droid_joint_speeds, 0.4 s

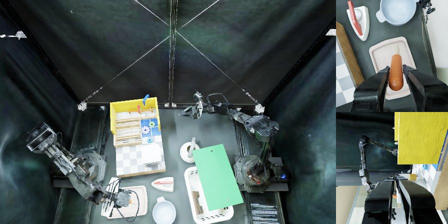R joints -59 20 23 106 75 -47, 278 -55 219, -17 99 1, 2 2 -100, 0. L joints -41 -25 32 17 59 -38, -159 206 220, -9 -48 -87, -98 17 0, 20. Camera -218 11 1244, 44 0 -90, 2 -100 0

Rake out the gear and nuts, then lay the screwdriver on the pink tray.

[0.00, 0.00, 0.00, 0.00, 0.00, 0.00, 1.00, -0.08, 0.07, 0.40, 0.33, -0.46, -0.52, 1.00]
